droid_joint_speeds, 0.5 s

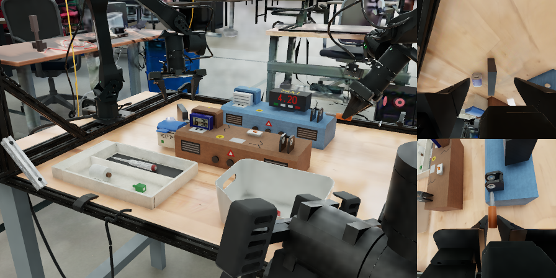R joints -50 83 49 -43 -31 -39, 152 -224 100, -20 50 -84, 96 -5 -26, 14. L joints 58 87 50 -58 19 -76, 149 289 76, -25 -23 -94, 70 -72 -1, 79. Camera -844 -372 426, 81 45 -38, 49 -87 -1

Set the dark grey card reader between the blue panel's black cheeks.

[0.00, 0.00, 0.00, 0.00, 0.00, 0.00, 1.00, -0.04, 0.08, -0.12, 0.22, 0.03, -0.03, 0.53]
